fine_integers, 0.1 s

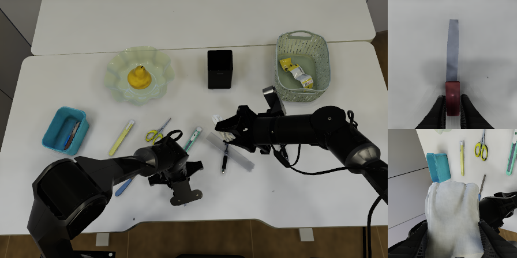R 295 -29 233, 17 85 -51, -29 -45 -85, 37. L 237 94 12, 0 1 -100, -34 94 1, 11. Camera 8 1 887, 41 6 -91, 4 -100 -5
29458,-2866,23285,-20589,4148,-30,3701,23728,9448,1214,5495,-30903,-169,1054

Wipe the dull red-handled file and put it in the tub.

29463,-2855,23305,-20581,4163,-19,0,23467,9816,1104,5658,-30785,-163,426
